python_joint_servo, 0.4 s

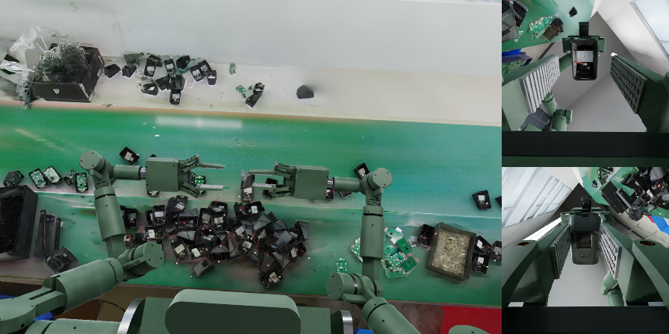R joints 139 -111 109 58 64 -94 -122, 479 -14 223, 0 100 3, -71 2 -70, 33. L joints -123 -114 61 -80 -59 112 -55, 474 85 229, 0 -100 0, 70 0 71, 57. Camera 2 -18 1183, 47 1 -88, 6 -100 1
right.servo_j([2.418, -1.934, 1.902, 1.012, 1.118, -1.638, -2.136])
right.gripper.move(0.033)
left.servo_j([-2.143, -1.987, 1.058, -1.401, -1.038, 1.947, -0.968])
left.gripper.move(0.057)

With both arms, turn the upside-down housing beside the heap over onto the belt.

right.servo_j([2.418, -1.934, 1.902, 1.012, 1.119, -1.637, -2.138])
right.gripper.move(0.000)
left.servo_j([-2.129, -2.063, 1.108, -1.409, -0.976, 1.892, -0.970])
left.gripper.move(0.058)
